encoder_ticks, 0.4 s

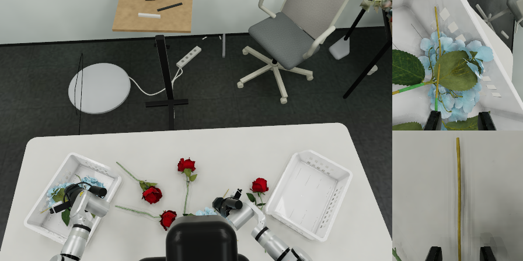R joints -25 -33 33 -90 -31 50 -12, 336 -134 33, 33 29 -90, -59 -68 -44, 36. L joints -26 47 -14 -79 -2 69 -57, 397 541 141, 33 66 -67, 74 26 62, 35. Camera 44 -10 1417, 46 -2 -89, -4 -100 0
1765,1672,2427,1022,1699,2615,1917,36,1748,2586,1885,1154,2024,2829,1405,35

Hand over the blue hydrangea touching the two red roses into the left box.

1753,1684,2433,1056,1694,2599,1905,31,1748,2586,1885,1154,2024,2829,1405,36
